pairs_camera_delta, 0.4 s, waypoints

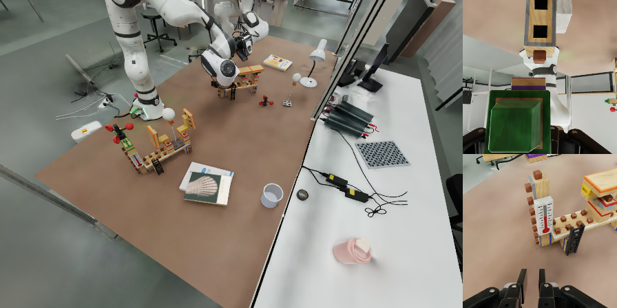R -59 -413 1136, -12 -14 98, 99 -1 12, 19. L -88 -617 1151, -88 48 2, 40 76 -52, 32. Camera 860, 6 -60 -80

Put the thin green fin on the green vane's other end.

R: position x=-7 y=-6 z=-2 rotation rx=+1.5 ry=+1.6 rz=-0.5 grip=-1 | L: position x=+1 y=+11 z=+6 rotation rx=-2.0 ry=+2.0 rz=+1.1 grip=-32
